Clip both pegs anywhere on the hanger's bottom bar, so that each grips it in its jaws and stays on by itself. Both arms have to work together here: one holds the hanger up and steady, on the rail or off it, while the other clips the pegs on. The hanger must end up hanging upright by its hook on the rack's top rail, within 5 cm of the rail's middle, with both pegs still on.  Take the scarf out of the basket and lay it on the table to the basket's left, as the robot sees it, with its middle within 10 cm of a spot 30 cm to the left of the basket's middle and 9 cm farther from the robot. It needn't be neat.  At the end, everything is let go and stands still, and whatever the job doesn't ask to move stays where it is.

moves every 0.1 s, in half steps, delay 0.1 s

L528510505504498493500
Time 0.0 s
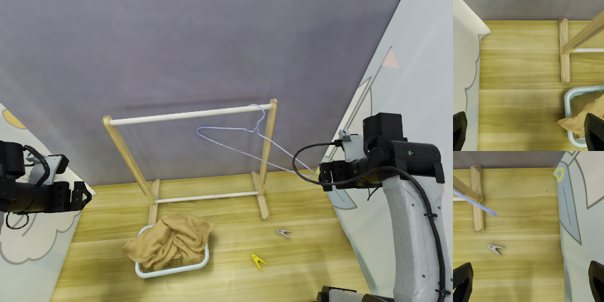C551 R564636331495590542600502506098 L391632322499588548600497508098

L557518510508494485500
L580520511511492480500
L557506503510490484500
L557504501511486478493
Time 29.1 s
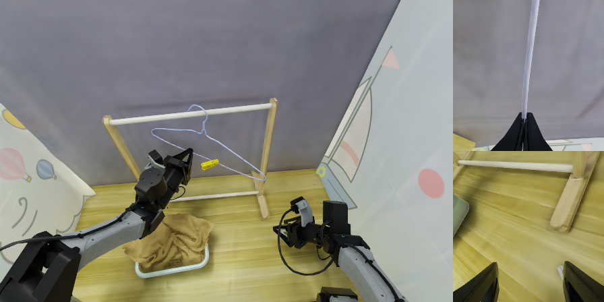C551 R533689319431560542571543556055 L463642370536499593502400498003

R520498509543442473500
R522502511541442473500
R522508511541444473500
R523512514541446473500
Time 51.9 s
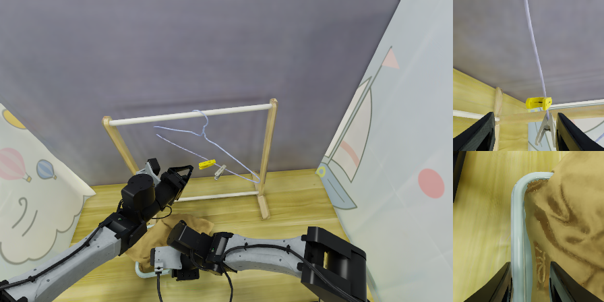C551 R453690291435576499487490599033 L462647352549527583542409504052

R518542484494502492500 L527418465520538538505
R516534483496502493500 L529414466522540536500
R518532484496500491500 L529412466523542532506
R518532484494500490500 L529414464523542532500
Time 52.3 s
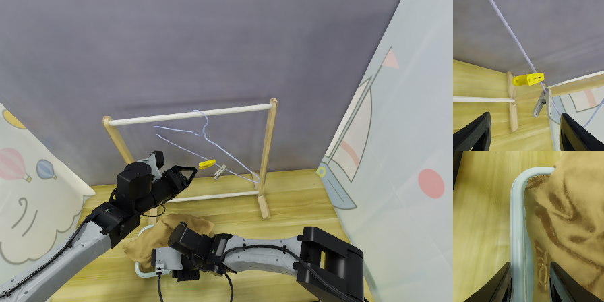C551 R453692292435576499487490599033 L465642346556540573561421496059

R518532484494500490500 L532416460524544530505
R518532484494500490500 L532418460524546530500
R518532484496500491473 L529428458524548530506
R518530484496500491473 L526436459522548530505
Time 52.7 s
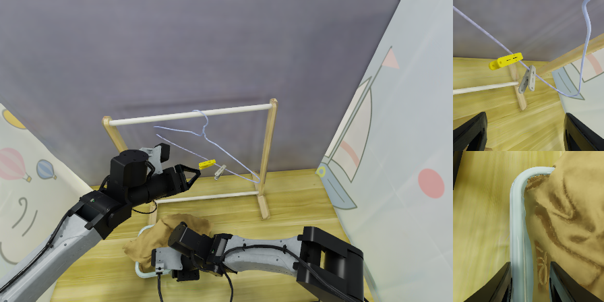C551 R453692291435576498487492599024 L467633340562548562572434479066

R517528498500502492490 L517458455520548529506
R517528506500504492500 L508472450520548529500
R518528504500504492500 L488496454522548530508
R518526504500504492500 L474512461524546530506
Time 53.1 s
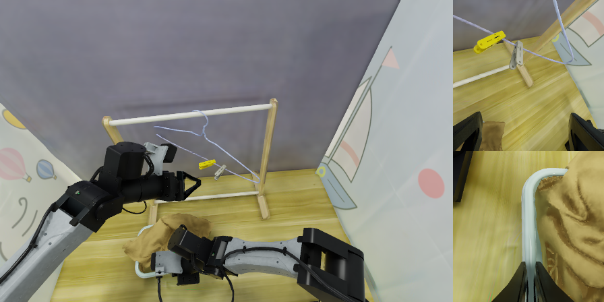C551 R453692289434575496486493599009 L468631331565559548576448460074

R518528504500504490500 L462526470524544530509
R518528504500504490500 L448534477522542530507
R518526504500504490500 L459526484517532523500
R517526506500504490500 L462534489518532521507
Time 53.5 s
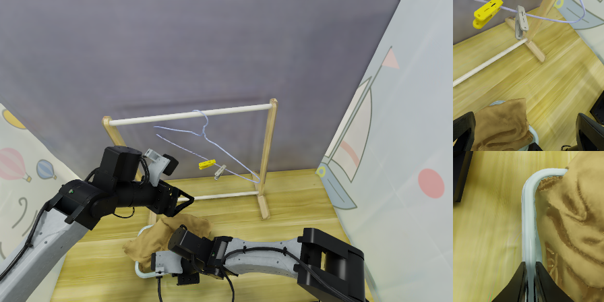C551 R453692289434575496486492599009 L461637327563568537573464443084

R517528506500504490500 L458542488515532522507
R518528504500504490500 L456544487513528522500
R518526504500504490500 L455546489513530522500
R517526506500504490500 L453550491513532524500
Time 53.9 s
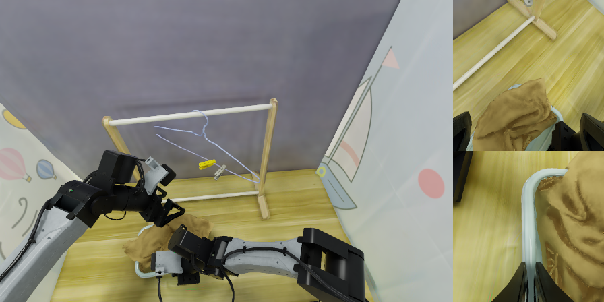C551 R453692289434575496486492599009 L455645325559574531568475432091

R517526506500504490500 L455548491511530521500
R517526506500504490500 L455554491511530523500
R518526504500504490500 L454560493508530525500
R516526504500504490500 L454560493508528525500
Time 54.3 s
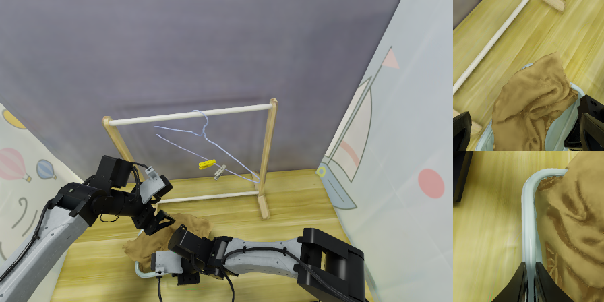C551 R453692289434575496486492599009 L448654323554580526560485422091

R517526506500504490500 L467542500508518518500
R517528506500504490500 L473540500505514515500
R517526506500504490500 L477540503503510513500
R518528504500504490500 L478542505503508513500
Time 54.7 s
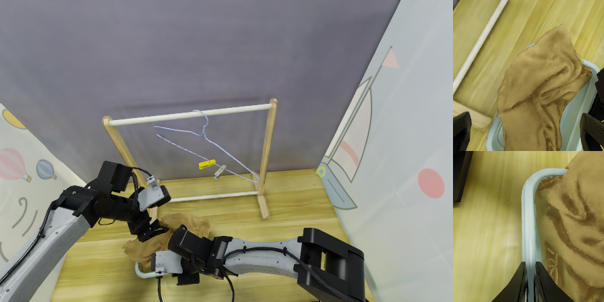C551 R453692289434575496486492599009 L443661321550584522552491415091

R518526504500504490500 L480538507504508511500
R517528506500504490500 L482532508502506509500
R517526506500504490500 L484528508502504509500
R517526506500504490500 L486526507502502507500
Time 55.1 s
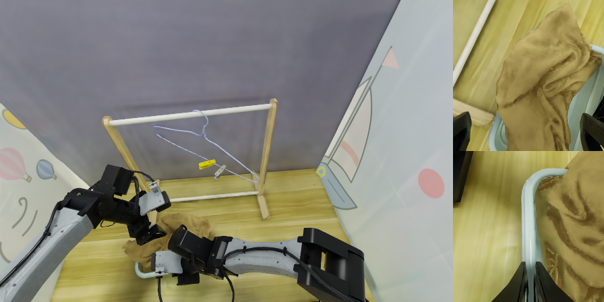C551 R453692289434575496486492599009 L442666321547586520548494413091

R518526504500504490500 L486524507502502507500
R518526504500504490500 L486524507501502506500
R517526506500504490500 L486520507502502507500
R517526506500504490500 L488518507
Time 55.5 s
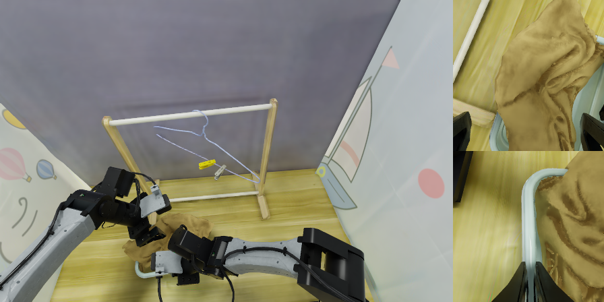C551 R453692289434575496486492599009 L441668321545587519546495411091

R517526506500504490500 L490512508
R518526504500504490500 L490508508
R518526504500504490500 L492506508
R517526506500504490500 L492506508
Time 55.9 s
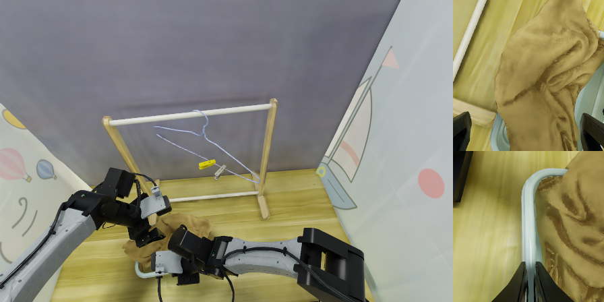C551 R453692289434575496486492599009 L440669321545588519545496411091

R517526506500504490500 L492506508
R517526506500504490500 L492506506
R518526504500504490500 L495506503
R516526504500504490500 L498504501
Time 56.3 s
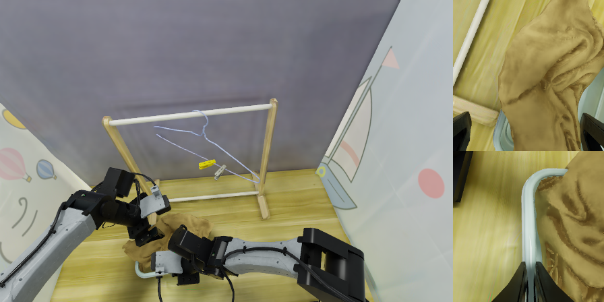C551 R453692289434575496486492599009 L439670322544588520546497411091

R518526504500504490500
R517526506500504490500
R517526506500504490500
R517526506500504490500
R518526504500504490513
R518526504500504490513
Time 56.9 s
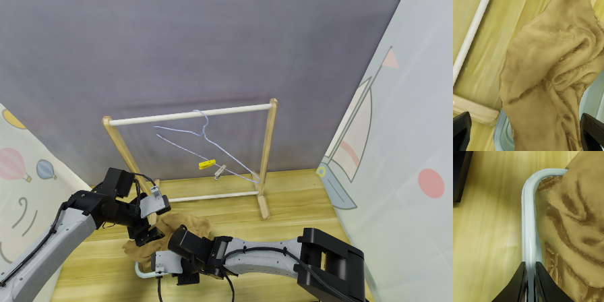C551 R453692289434575497486492599011 L439670322543588520546497411091

R516526504500504492508
R514524501498502493500
R516526500498502491500
R517526498498502491500
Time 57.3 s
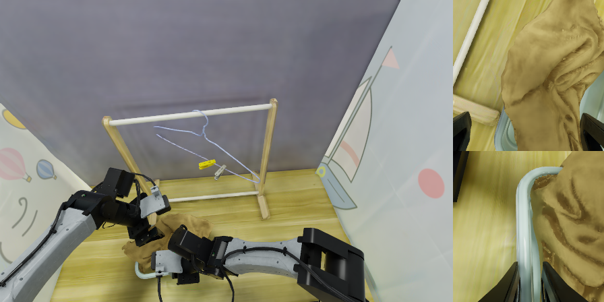C551 R453692289434575498487492599020 L439670322543588520546497411091

R515526497498500491500
R517526498498502491500
R515526497498500491500
R515526497498500491500
R515526497498500491486
R515524497498502491486
R515526499498502491495
R514524501500502492500
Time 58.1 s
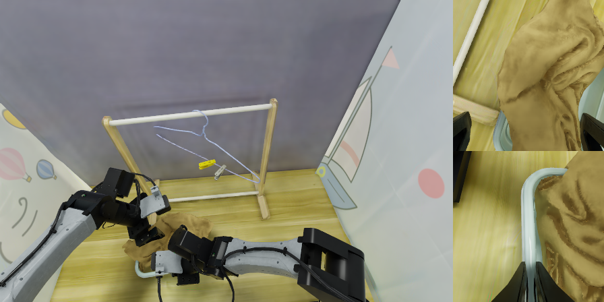C551 R453692289434575497487492599009 L439670322543588520546497411091

R514524501500502492500
R514524501500502492500
R512524501500502492500
R513524499500502492500
R514524501500502492500
R514524501500502492500
R514524501500502492500
R514524501500502492500
R514524501500502492500
R512524501500502492500
R513524499500502492500
R514524501500502492500
R514524501500502492500
R514524501500502492500
R514524501500502492500
R512524501500502492500
R512524501500502492500
R512524501500502492500 L503516503500496500500
R514524501500502492500 L507532504
R514524501500502492500 L508544500496494501500
R512524501500502492500 L509548498496492501500
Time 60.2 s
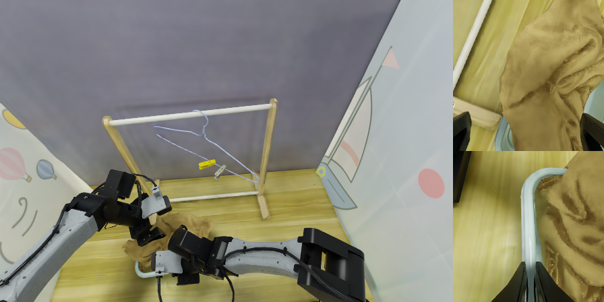C551 R453692289434575497487492599009 L439673323544587522547499412091

R512524501500502492500 L507544498496494501500
R514524501500502492500 L508542494496496501500
R514524501500502492500 L508540494
R514524501500502492500 L508540494
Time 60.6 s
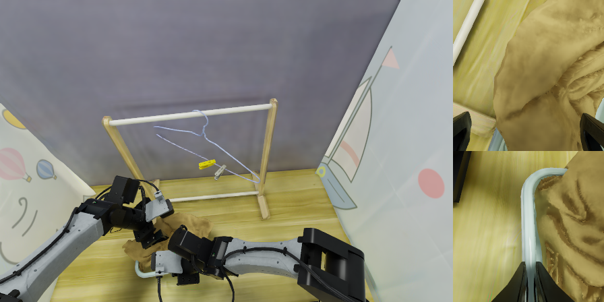C551 R453692289434575497487492599009 L439681324543587522549498413091

R513524499500502492500 L508526494498500501467
R513524499500502492500 L508512494498500501467
R514524501500502492500 L505504495500500502484
R514524501500502492500 L503504497
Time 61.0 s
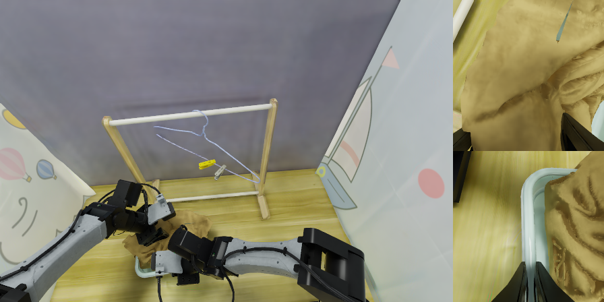C551 R453692289434575497487492599009 L440684323544587522550496413059

R514524501500502492500 L501504496
R514524501500502492500 L501504496
R514524501500502492500 L504500491499500504484
R514524501500502492500 L508496485499500504485
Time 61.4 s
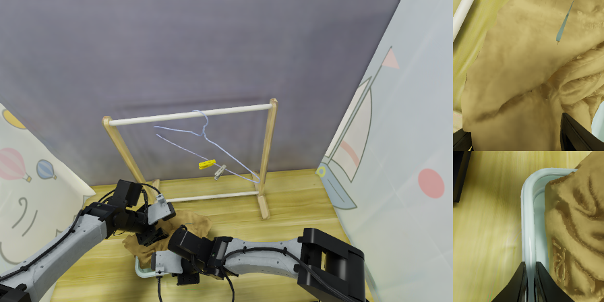C551 R453692289434575497487492599009 L441685323544587521550496413055

R514524501500502492500 L504492484501500502478
R514524501500502492500 L500490484501498502484
R513524499500502492500 L500488484501498502477
R513524499500502492500 L499488485501498504483
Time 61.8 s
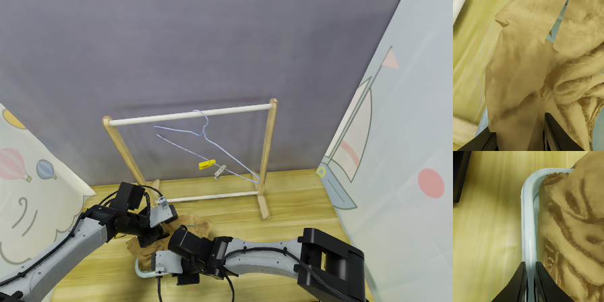C551 R453692289434575497487492599009 L442684320545587521549495413029

R514524501500502492500 L497492487501498504488
R514524501500502492500 L497494487501498506478
R514524501500502492500 L500492484501500504478
R514524501500502492500 L500492484501500504478
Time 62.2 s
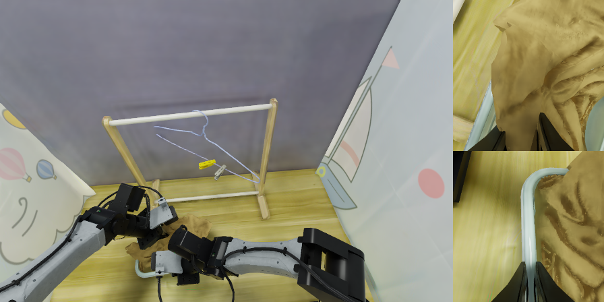C551 R453692289434575497487492599009 L443682319545587521550496413022

R514524501500502492500 L499494487
R514524501500502492500 L498496489
R512524501500502492500 L496498491
R512524501500502492500 L496498491
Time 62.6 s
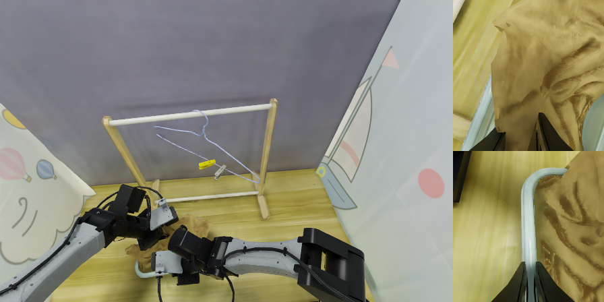C551 R453692289434575497487492599009 L443682318544587522550496414021

R512524501500502492500 L496498491
R512524501500502492500 L496498493
R514524501500502492500 L497498495
R514524501500502492500 L497500497
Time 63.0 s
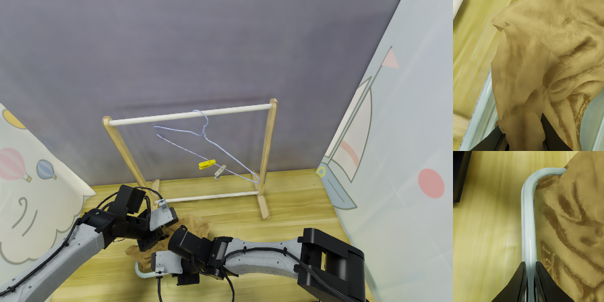C551 R453692289434575497486492599009 L443681317544587522550496413020

R512524501500502492500
R512524501500502492500
R512524501500502492500
R514524501500502492500
R514524501500502492500
R512524501500502492500
R512524501500502492500
R512522501500502492500
R512524501500502492500
R512524501500502492500 L497456505
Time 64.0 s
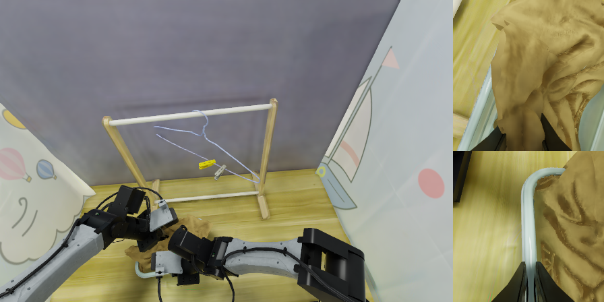C551 R453692289434575497486492599009 L443681317544587521549496413020

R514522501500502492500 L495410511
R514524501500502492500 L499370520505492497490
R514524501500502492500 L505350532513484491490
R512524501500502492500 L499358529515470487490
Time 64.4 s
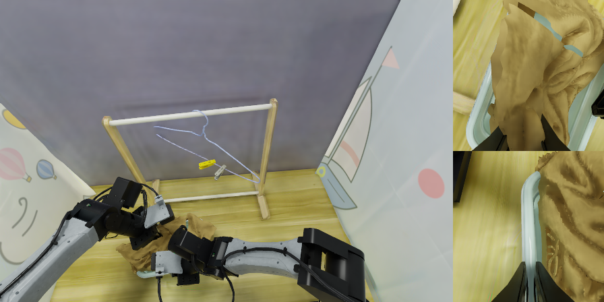C551 R453692289434575497486492599009 L440671315537591517551495414019

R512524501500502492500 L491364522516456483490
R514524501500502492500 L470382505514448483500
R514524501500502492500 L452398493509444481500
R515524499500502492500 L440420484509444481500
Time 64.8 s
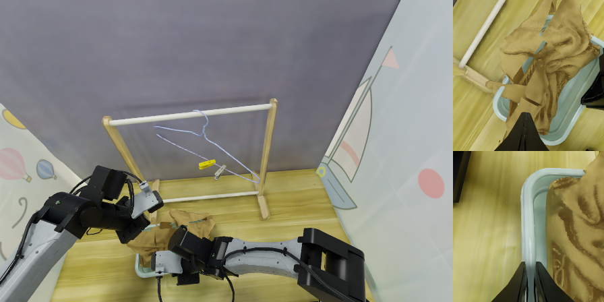C551 R453692289434575497487492599009 L435654315532590528565501424000

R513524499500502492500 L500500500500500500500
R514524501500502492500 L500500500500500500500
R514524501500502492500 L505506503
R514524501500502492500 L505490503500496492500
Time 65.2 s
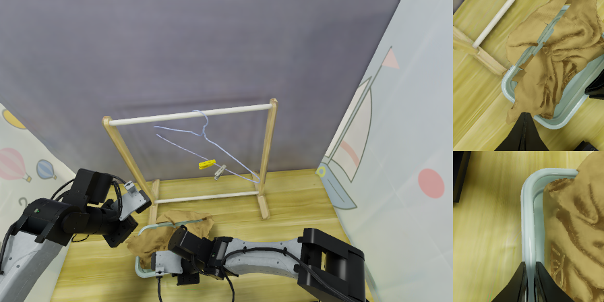C551 R453692289434575497487492599009 L429652312526591532572504431000

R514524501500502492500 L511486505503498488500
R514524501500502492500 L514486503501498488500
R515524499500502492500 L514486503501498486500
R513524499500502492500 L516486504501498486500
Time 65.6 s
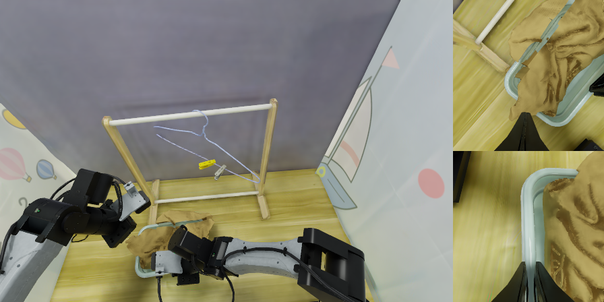C551 R453692289434575497487492599009 L428653312524592532572505431000

R514524501500502492500 L519504509502508484540
R514524501500502492500 L520522513500518482540
R514524501500502492500 L520542513500526484539
R514524501500502492500 L522552509498532483518
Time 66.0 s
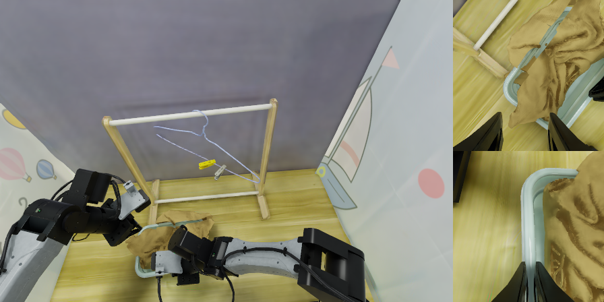C551 R453692289434575497487492599009 L429654314529590532571502429043

R514524501500502492500 L524556510497536485517
R514524501500502492500 L524558512495538485509
R513524499500502492500 L524556510497536485513
R515524499500502492500 L522556509497534485509
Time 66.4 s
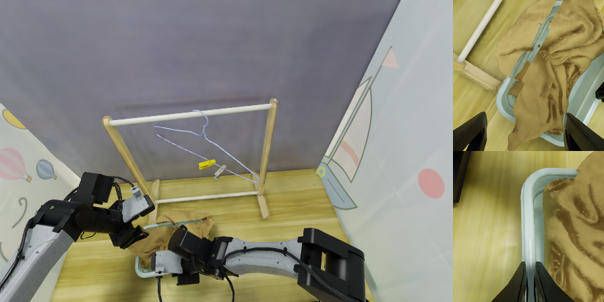C551 R453692289434575497487492599009 L431663316538589526560498420067

R514524501500502492500 L521554505499526487500
R514524501500502492500 L522554503499520487500
R514524501500502492500 L519554498498514489500
R514524501500502492500 L517552498496508491500
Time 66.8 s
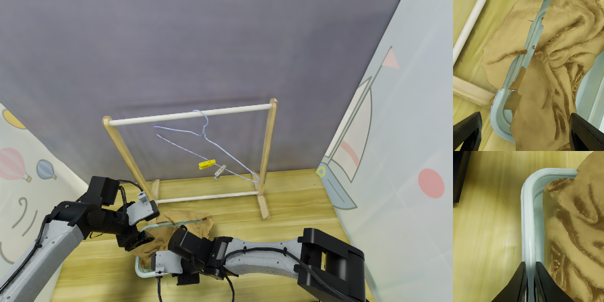C551 R453692289434575497487492599009 L433672318544587523550497413073

R514524501500502492500 L513538497496506493500
R515524499500502492500 L511534496495504495500
R515524499500502492500 L513530499497504495500
R514524501500502492500 L511530496495504495500
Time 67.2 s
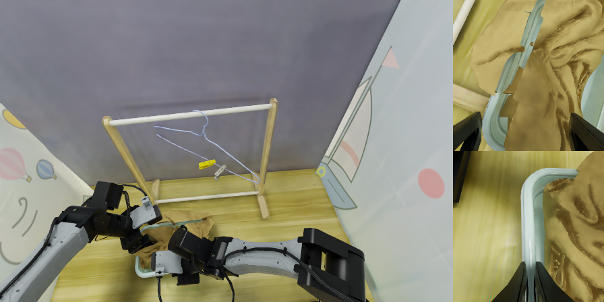C551 R453692289434575497487492599009 L433678318545586522549497413073

R514524501500502492500 L511524496495502495500
R514524501500502492500 L511522496495502495500
R514524501500502492500 L511522498497504495500
R514524501500502492500 L511526496495502495500
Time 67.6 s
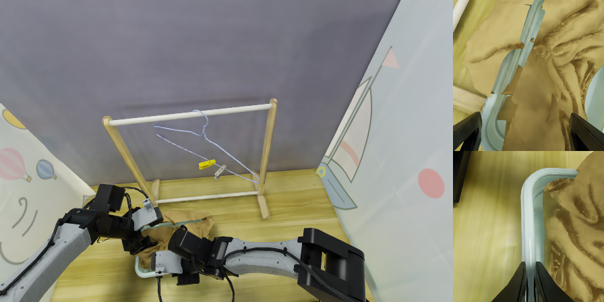C551 R453692289434575497487492599009 L433681318545587522549497413073

R513524499500502492500 L511526496495502495500
R513524499500502492500 L511522496495504495500
R514524501500502492500 L511516496495504495500
R514524501500502492500 L511510496497502495500
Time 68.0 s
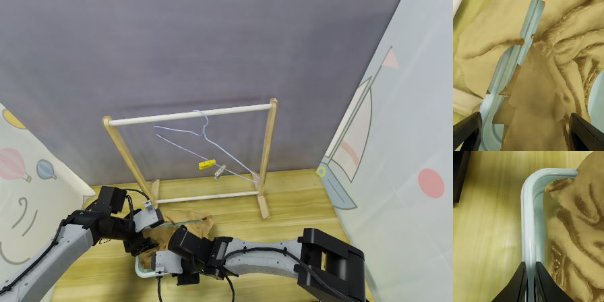C551 R453692289434575497487492599009 L433683317545587521549496413073

R514524501500502492500 L511508498498502493500
R514524501500502492500 L511506498498502493500
R514524501500502492500 L511506496497502495500
R514524501500502492500 L507504498
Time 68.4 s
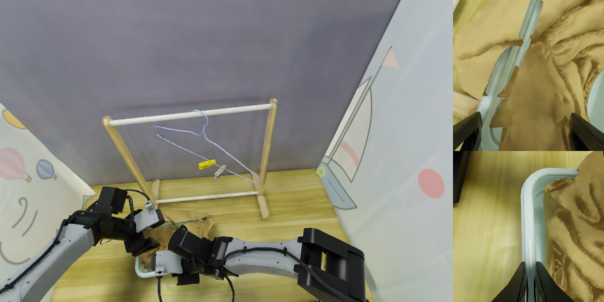C551 R453692289434575497487492599009 L434684317546586521548495413073

R514524501500502492500 L504502499
R515524499500502492500
R513524499500502492500
R515524499500502492500
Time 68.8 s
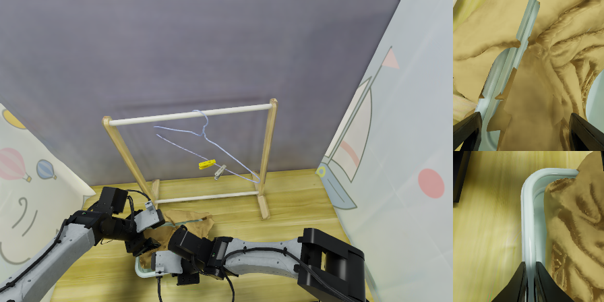C551 R453692289434575497487492599009 L434684317547586520548494412073

R514524501500502492500
R514524501500502492500
R514524501500502492500
R514524501500502492500
R514524501500502492500 L500500500500500500479
R514524501500502492500 L500500500500500500479
R514524501500502492500 L500500500500500500489
R515524499500502492500
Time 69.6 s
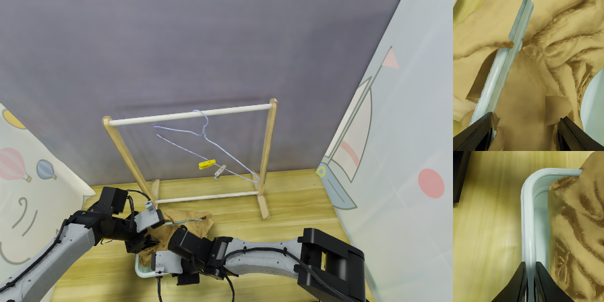C551 R453692289434575497487492599009 L434684317548586520548494412053

R515524499500502492500
R514524501500502492500
R514524501500502492500 L503498497500500500483
R514524501500502492500 L506496493500500500483
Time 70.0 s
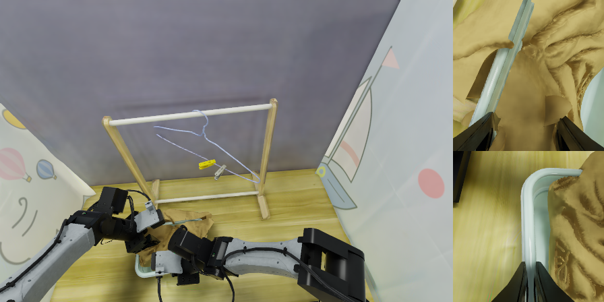C551 R453692289434575497487492599009 L434684317548586520548494412049

R515524499500502492500 L507494489500500502472
R514524501500502492500 L502494490501500504474
R514524501500502492500 L503492488503500505460
R514524501500502492500 L501492486503500505460
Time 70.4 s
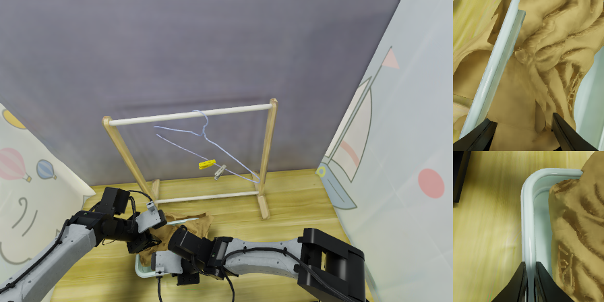C551 R453692289434575497487492599009 L436684316549585519547492412044

R515524499500502492500 L499492487503498505460
R513524499500502492500 L496494491
R514524501500502492500 L495496495
R514524501500502492500 L495496495
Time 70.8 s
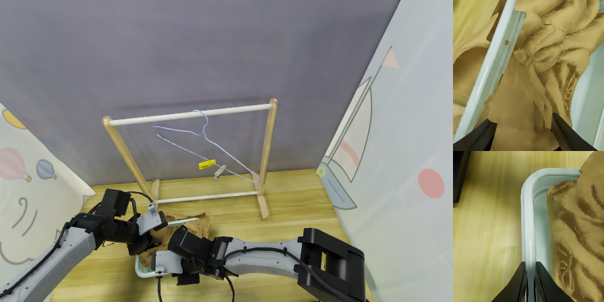C551 R453692289434575497487492599009 L437684315549585519548493412043

R514524501500502492500 L495496495
R514524501500502492500 L495496495
R514524501500502492500 L495496497
R515524499500502492500 L496496499
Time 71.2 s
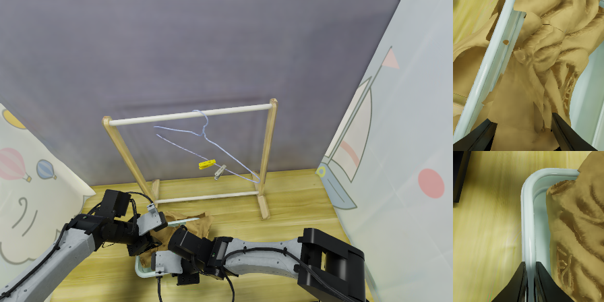C551 R453692289434575497487492599009 L437683315548585520548493412043

R515524499500502492500
R514524501500502492500 L498498501
R514524501500502492500
R514524501500502492500 L497500503
R514524501500502492500 L497500503
R515524499500502492500
R515524499500502492500
R514524501500502492500
R514524501500502492500
R514524501500502492500 L501488506
R515524499500502492500 L504478511
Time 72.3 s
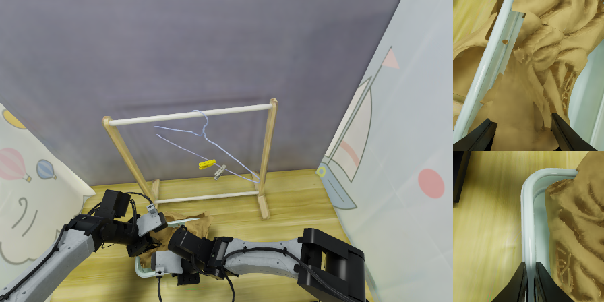C551 R453692289434575497487492599009 L437683314548586520548493412043

R515524499500502492500 L506468516
R514524501500502492500 L508460525
R514524501500502492500 L508454527
R514524501500502492500 L506448528
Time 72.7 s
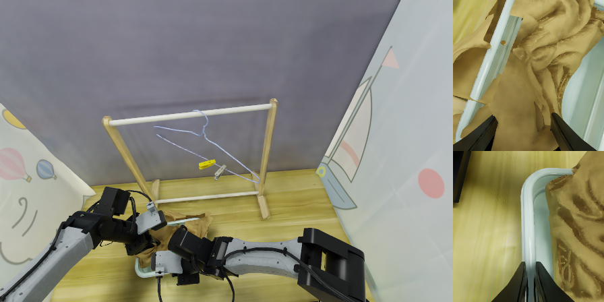C551 R452692289434575497487492599009 L437680314547586518548492413042

R514524501500502492500 L504442528
R515524499500502492500 L503438530
R515524499500502492500 L503436532507502498490
R515524499500502492500 L505436532507502498490
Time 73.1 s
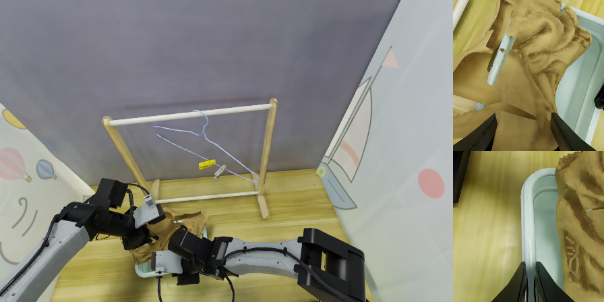C551 R452692289434575498487492599009 L437672315546587517549491413041

R515524499498502491500 L506454528507504498490
R515524499498502491500 L505472524507502498490
R515524499498500491500 L503488515
R515524499498500491500 L503492513
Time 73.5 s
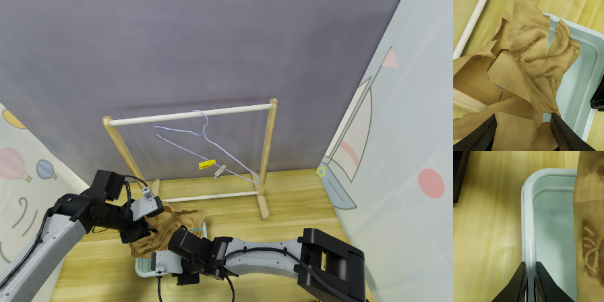C551 R452692289434575498487492599009 L437666318547586519548493413041

R513524499498500491500 L503492513
R513524497498500491500 L503492513
R513524497498500491500 L502492509
R513524497498500491500 L502494507
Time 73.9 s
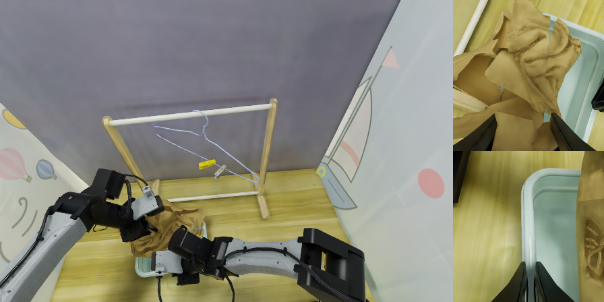C551 R452692289434575498487492599009 L437666318546587519548494413041

R513524497498500491500 L501494504
R513524497498500491500 L501496502
R513524497498500491500
R513524497498500491500
